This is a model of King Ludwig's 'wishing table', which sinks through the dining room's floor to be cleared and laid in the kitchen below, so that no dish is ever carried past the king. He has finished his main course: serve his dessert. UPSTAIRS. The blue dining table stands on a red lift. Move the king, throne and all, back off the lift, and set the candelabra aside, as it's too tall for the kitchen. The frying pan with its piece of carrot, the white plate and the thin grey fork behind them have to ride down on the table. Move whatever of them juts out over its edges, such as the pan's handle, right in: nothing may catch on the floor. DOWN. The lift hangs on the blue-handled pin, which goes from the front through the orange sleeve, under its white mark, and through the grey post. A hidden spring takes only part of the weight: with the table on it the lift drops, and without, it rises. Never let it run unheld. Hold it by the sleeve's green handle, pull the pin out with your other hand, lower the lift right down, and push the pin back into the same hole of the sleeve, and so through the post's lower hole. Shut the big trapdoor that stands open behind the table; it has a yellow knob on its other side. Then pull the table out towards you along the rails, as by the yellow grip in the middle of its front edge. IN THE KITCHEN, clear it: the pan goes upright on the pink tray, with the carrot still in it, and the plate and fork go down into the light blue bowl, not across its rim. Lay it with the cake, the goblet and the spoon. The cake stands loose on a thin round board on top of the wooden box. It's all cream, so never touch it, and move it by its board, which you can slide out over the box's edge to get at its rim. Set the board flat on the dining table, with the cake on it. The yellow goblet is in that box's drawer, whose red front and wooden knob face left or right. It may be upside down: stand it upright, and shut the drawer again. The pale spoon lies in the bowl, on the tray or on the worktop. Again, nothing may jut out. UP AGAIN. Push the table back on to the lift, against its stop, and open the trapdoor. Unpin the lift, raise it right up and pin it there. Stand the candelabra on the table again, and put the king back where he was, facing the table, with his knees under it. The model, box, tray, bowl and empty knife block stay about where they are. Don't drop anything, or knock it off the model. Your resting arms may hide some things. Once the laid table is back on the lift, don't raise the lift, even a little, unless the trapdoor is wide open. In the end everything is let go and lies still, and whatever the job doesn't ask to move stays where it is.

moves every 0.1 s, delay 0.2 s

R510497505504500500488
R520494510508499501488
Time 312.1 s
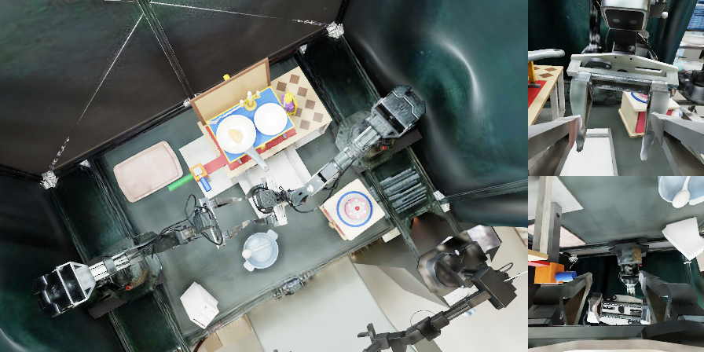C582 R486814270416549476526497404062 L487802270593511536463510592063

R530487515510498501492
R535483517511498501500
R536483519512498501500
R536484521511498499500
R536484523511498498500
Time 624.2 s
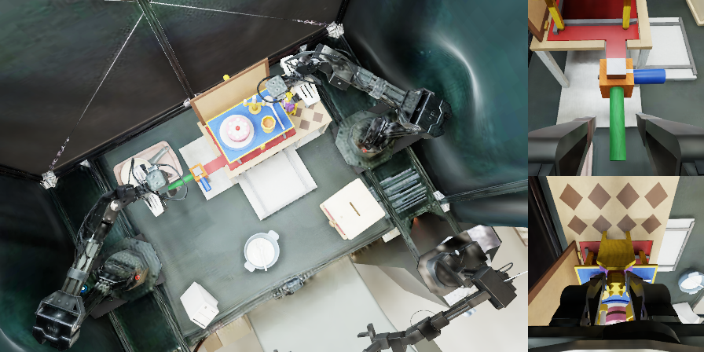C582 R518793352470594483548500413024 L435806292561572535451499587035

R502504498
R502504498
R502504498
R502505498
R501503498
R501501498
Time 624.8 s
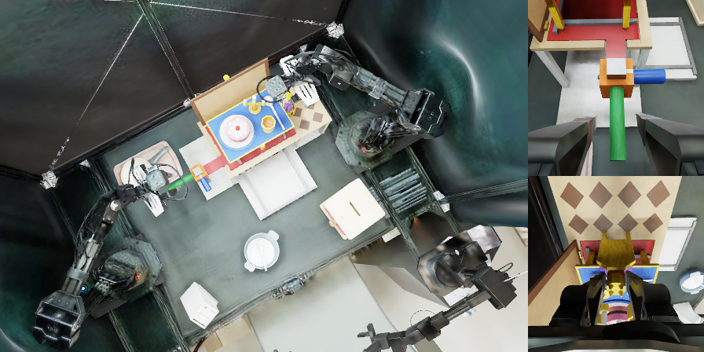C582 R518793352470594484548500412024 L435806292561572535451499587035

hold
hold
hold
R500499500500500500524
R500498500500500501524
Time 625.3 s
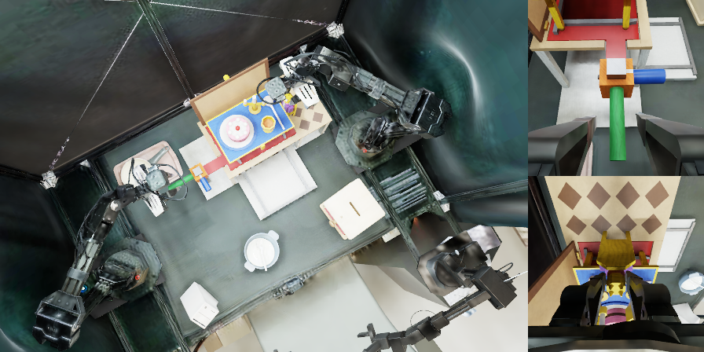C582 R518794352470594483549500413024 L435806292561572535451499587035

R500499500500500500517
hold
hold
hold
hold
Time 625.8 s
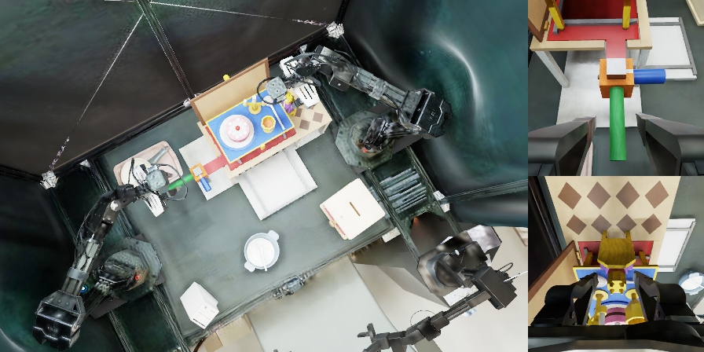C582 R518794352470594483549500413046 L435806292561572535451499587035

R500489501
R500478501
R506468491
R513465481
R519472471
R522482467
R524490466
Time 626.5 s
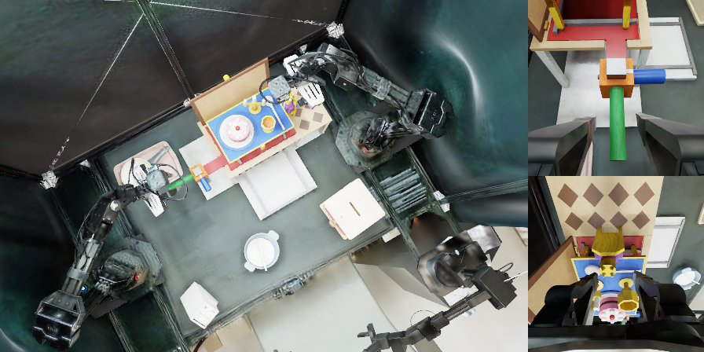C582 R521785348471594483548499413046 L435806292561572535451499587035

R518497477
R517500478
R516501479
R516500477
R514501481
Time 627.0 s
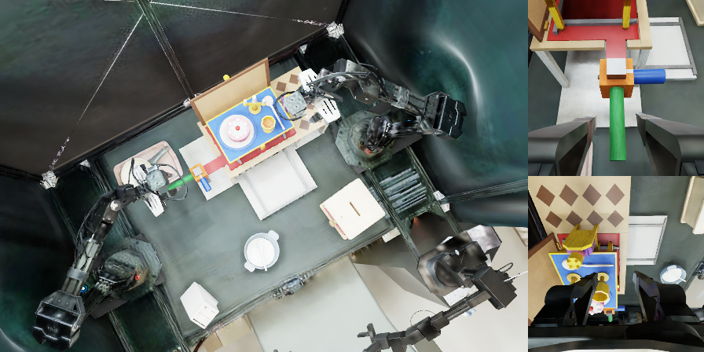C582 R530780336469594484549500413046 L435806292561572535451499587035

R510502487
R509503489
R507502491
R506503492
R505503493
